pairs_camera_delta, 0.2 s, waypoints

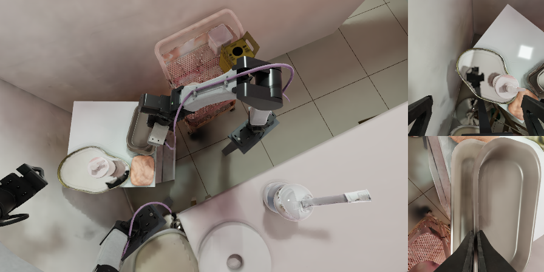R -190 -32 800, -49 33 81, -87 -27 -42, 3. L -461 120 519, -30 -19 93, 78 -61 13, 90. Camera 969, 3 -18 -98

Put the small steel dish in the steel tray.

R: position x=+4 y=-3 z=+13 rotation rx=+0.5 ry=+2.3 rz=+3.4 grip=-3 | L: position x=+0 y=+0 z=+0 grip=+1
